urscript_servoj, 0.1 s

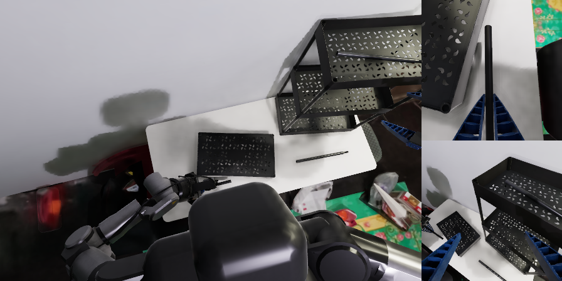R joints 63 -70 -89 -89 39 -84 34, 242 -504 549, 71 41 -58, 51 -86 1, 101. L joints -24 40 -60 -108 -133 -54 -58, 208 21 46, 0 -50 -87, -100 0 0, 12. Camera 132 5 1160, 23 -6 -97, -24 -97 0
servoj([1.0974, -1.2269, -1.5450, -1.5601, 0.6824, -1.4591, 0.5853]) # right
rq_move(0) # right
servoj([-0.4227, 0.6986, -1.0500, -1.8930, -2.3130, -0.9430, -1.0150]) # left
rq_move(225) # left

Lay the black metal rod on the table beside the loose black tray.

servoj([-0.4138, 0.6740, -1.0662, -1.8310, -2.3138, -0.9049, -0.9845]) # left
rq_move(255) # left
